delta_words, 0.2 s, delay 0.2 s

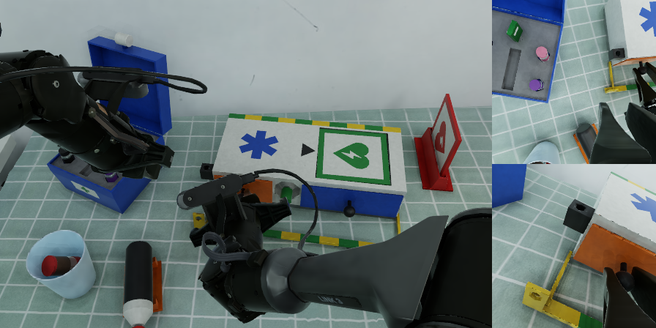R -30 516 385, 0 46 89, 94 -30 15, 18. L -153 405 359, 22 91 36, 94 -10 -32, 22. Camera 557, -3 75 66, 100 4 0

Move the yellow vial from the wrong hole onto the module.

R left 9 down 1 near 51 tipaway 0 close 18 L right 0 tipaway 0 close 1
